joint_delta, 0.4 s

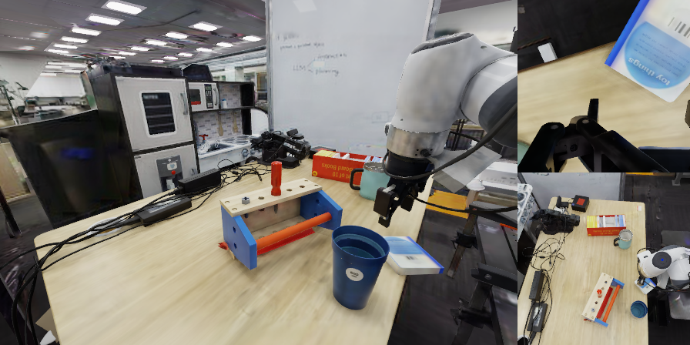R joints 70 18 -46 -161 4 170 40, 348 80 76, 3 -20 -98, 35 92 -18, 79. Camera 313 604 342, 60 -72 -34, -77 -64 -1

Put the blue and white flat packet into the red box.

R685488359461375498498506
